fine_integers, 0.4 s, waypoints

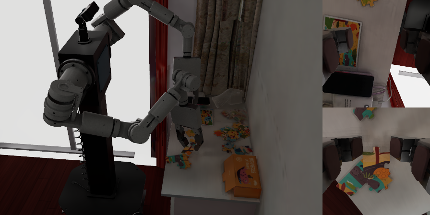R 551 -106 44, 19 5 -98, 86 -48 14, 49. L 500 182 121, 2 -20 -98, -99 -13 1, 102. Camera 539 -1560 1284, -9 82 -56, 99 10 0
55114,-10602,4365,26416,15668,2894,4864,49977,18184,12101,22548,-19714,2200,10154

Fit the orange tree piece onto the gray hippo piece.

58601,-11313,4715,30016,8511,3817,4802,50192,18046,12267,22538,-19735,2259,10118
